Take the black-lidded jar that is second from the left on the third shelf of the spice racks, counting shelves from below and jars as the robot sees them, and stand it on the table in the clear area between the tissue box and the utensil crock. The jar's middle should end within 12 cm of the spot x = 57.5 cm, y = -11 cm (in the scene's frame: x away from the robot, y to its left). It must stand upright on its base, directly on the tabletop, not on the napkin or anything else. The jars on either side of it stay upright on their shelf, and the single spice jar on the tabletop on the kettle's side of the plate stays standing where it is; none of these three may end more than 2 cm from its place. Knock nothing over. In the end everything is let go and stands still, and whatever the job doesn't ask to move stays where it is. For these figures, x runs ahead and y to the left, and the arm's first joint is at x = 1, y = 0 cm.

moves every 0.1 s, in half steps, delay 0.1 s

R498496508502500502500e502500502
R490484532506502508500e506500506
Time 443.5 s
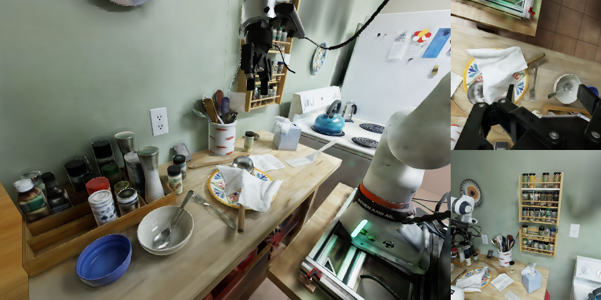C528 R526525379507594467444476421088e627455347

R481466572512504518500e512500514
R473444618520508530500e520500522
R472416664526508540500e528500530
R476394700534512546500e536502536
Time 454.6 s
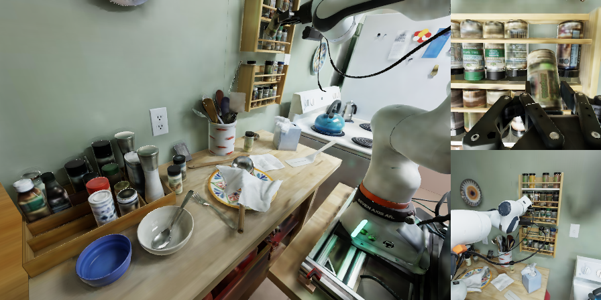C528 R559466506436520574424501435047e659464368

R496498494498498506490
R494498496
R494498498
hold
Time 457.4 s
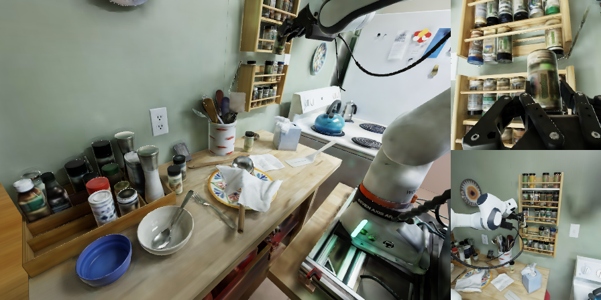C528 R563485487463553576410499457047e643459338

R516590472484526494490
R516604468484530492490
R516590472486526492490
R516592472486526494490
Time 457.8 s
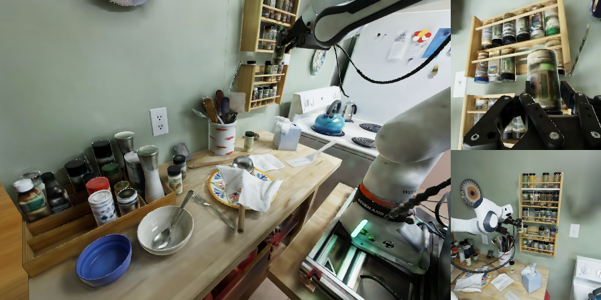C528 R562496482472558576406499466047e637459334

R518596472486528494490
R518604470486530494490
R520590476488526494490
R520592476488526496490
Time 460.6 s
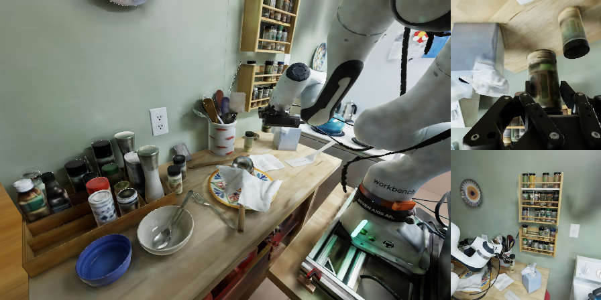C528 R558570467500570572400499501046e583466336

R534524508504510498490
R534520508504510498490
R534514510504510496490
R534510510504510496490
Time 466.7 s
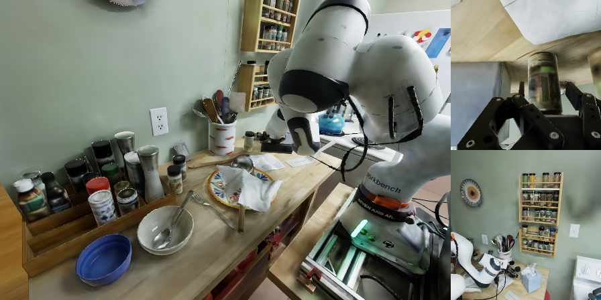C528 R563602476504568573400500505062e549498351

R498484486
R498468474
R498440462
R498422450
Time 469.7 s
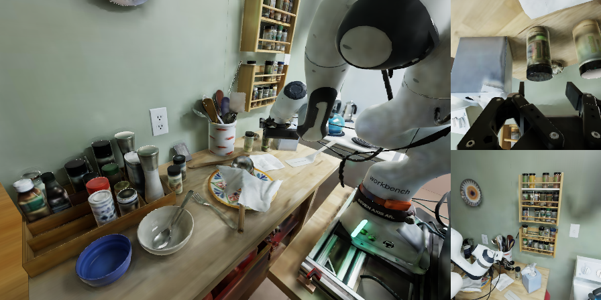C528 R563582468504568573400500505062e567477337

done
